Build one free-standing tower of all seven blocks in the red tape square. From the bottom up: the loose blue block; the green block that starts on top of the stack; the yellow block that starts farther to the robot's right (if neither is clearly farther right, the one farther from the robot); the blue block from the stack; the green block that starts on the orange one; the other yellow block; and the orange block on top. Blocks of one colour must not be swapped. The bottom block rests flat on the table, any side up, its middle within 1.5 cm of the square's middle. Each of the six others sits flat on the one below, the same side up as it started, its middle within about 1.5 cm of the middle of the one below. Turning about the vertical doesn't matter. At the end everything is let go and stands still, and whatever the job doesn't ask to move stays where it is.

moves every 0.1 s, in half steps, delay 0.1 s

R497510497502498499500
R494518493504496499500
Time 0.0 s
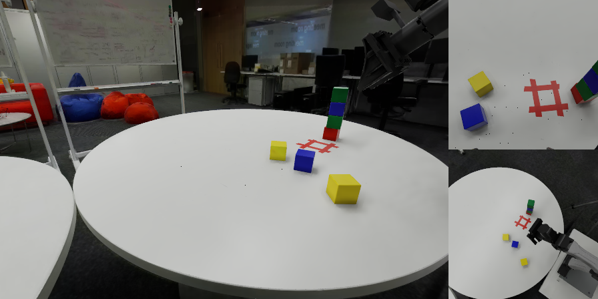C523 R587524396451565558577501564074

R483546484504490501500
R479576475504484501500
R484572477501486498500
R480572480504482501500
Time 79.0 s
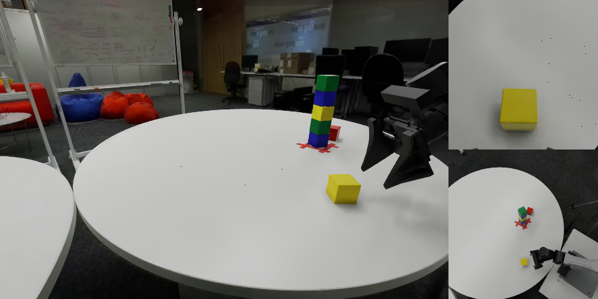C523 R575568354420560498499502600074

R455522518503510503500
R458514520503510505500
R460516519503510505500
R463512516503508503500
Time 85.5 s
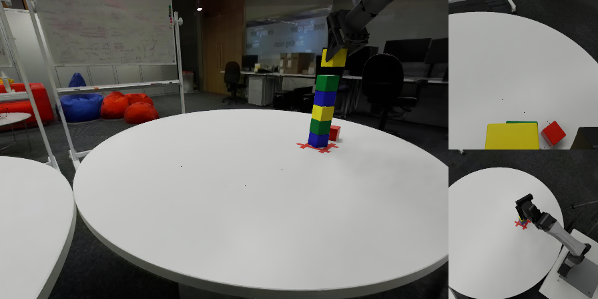C523 R580507433476560577595500531047

R508502508
R508502508
R508502508
R508504508
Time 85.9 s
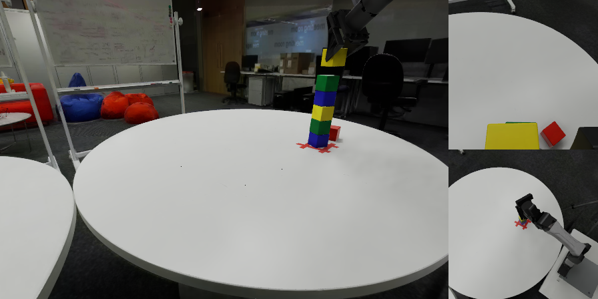C523 R581507434476559577595500530047

R505504505
R502502501
hold
hold
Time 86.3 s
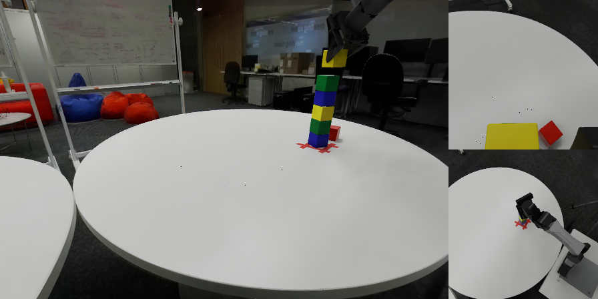C523 R582508434478560577596499529047

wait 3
R499504513
R498506523
R498508523
R499516519
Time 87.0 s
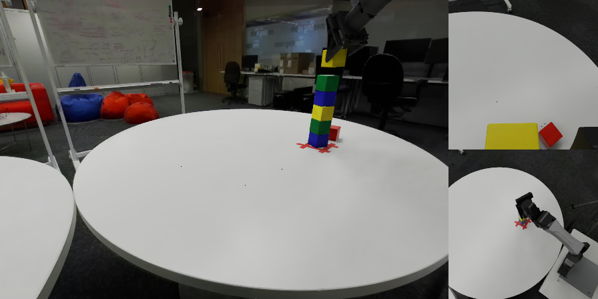C523 R582508436478560577596499528047

R497518513
R494518510
R494524510
R494528508
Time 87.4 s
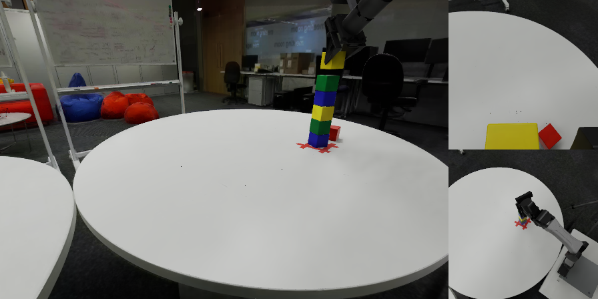C523 R582510438479561577596499527047

R495522505
R495514503505496503490
R495508503505496505490
R496504501505496503490
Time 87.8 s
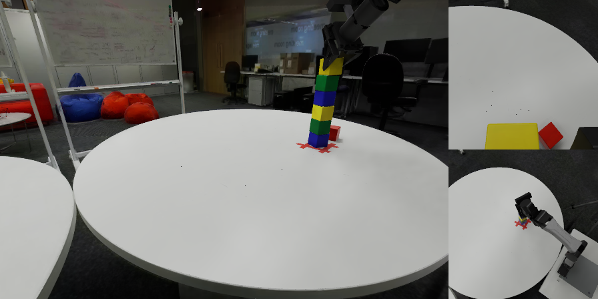C523 R582514439480561577596498527047

R499504496
R500502494
R500502494
R502502493
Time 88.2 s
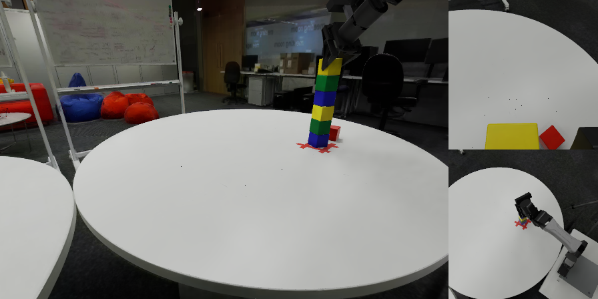C523 R581514440479560577596499527047

R500502494
R500502494
R501502496
R501502496
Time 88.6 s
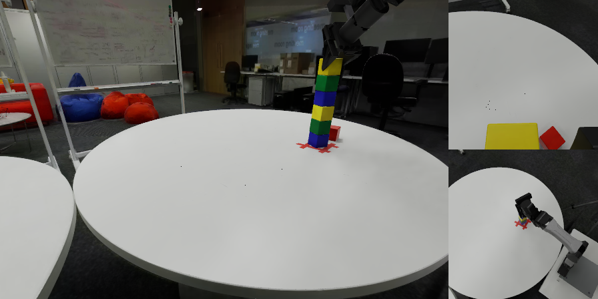C523 R581514439478559578596499528047

R501502496
R501502496
R501502498
R501502498
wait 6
R501502498498500501528
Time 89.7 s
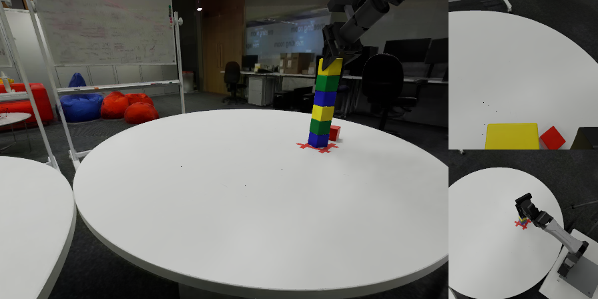C523 R581514439478559577596499528047

R503502495498500501528
R502500493498500501523
R502496493
R505488480
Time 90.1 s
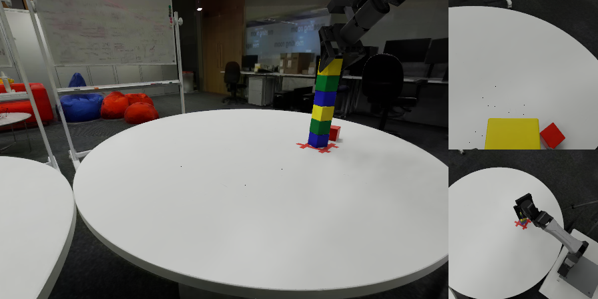C523 R582515438478561576596499529075

R509482464
R516476444
R519470433505500505500
R531492436507494504500
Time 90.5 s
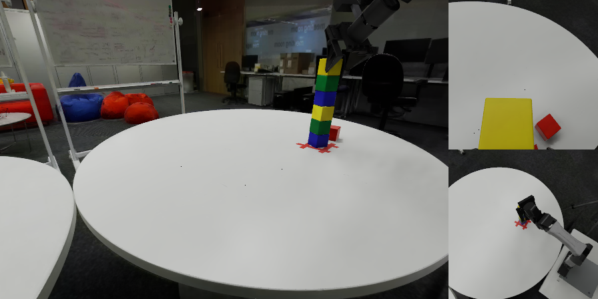C523 R585514432478562575596498529074

R540516448509490504500
R528524474509490504500
R527532501512486505500
R524532519517482510500
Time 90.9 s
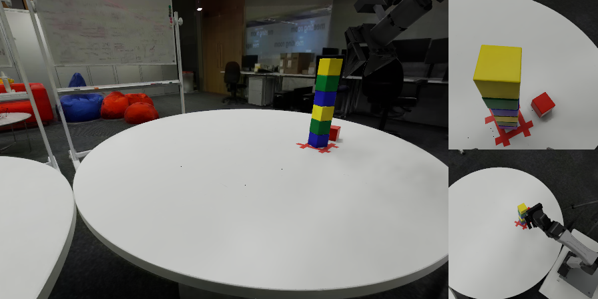C523 R593519420475563573594498533074

R531540516517478510500
R531540525520472511500
R522532537524468512500
R516532543526464514500
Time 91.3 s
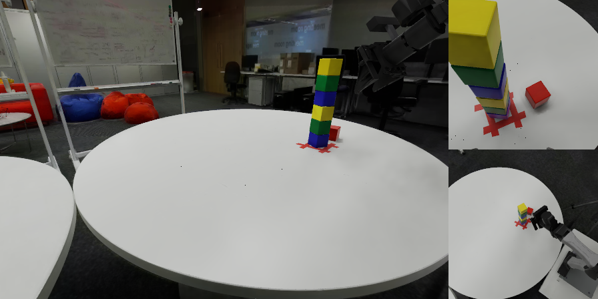C523 R603530419469563571592500540074

R510536551526462512500
R507536556526460512500
R506532562526460512500
R504542569524462512500
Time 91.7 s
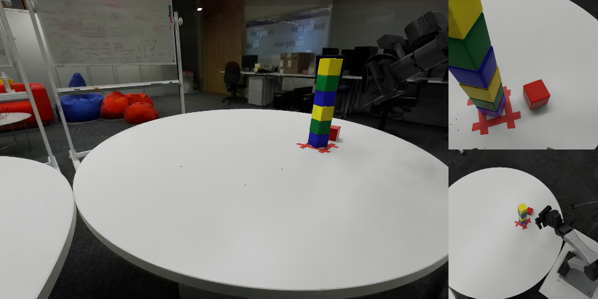C523 R609540423457558569586503552074

R506552569522462511500
R505554567521462509500
R505550565521464509500
R506540561523468508500
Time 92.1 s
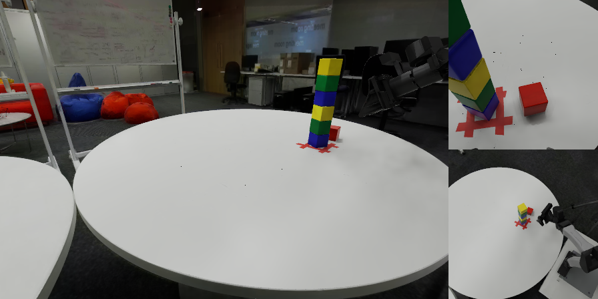C523 R613551430444554563577505563074

R504532553520474507500
R502524547520478505500
R499516544518482504500
R500510539518484504500
